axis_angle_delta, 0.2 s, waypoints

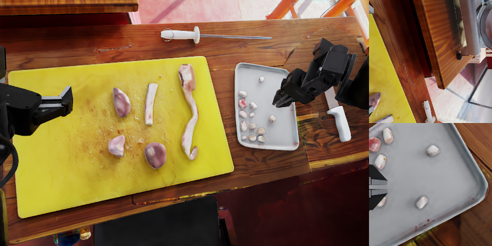R 388 -280 65, -6 3 -100, -56 -83 0, 6. L 356 323 218, 78 -23 -58, -27 -96 2, 107. Camera 142 185 705, 26 -25 -93, -6 -97 24

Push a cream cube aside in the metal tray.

right position: -0.7 -1.5 1.1; rotation: 0.01 0.00 1.00 4.9; gripper: 0.5
